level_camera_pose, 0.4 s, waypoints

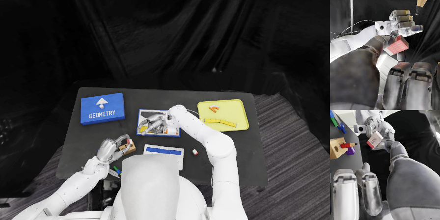R -122 1001 340, -66 2 -75, 47 -77 -43, 53, tips -51 -66 201, -49 -129 201, -22 -77 99, -3 -78 93, 16 -85 82. L -188 998 291, 80 37 48, -22 -56 80, 21, tips -46 77 196, -48 108 195, -28 75 100, -8 77 94, 9 86 86. Camera 1154, 0 90 43, 100 0 0
R469750335434502425547423457053t500500500i500500500m500500500r500500500l500500500 L453750323580537548478444580021t500500500i500500500m500500500r500500500l500500500

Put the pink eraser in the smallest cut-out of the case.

R468750334434499425548423458056t500499500 L455749324580534550475443578014
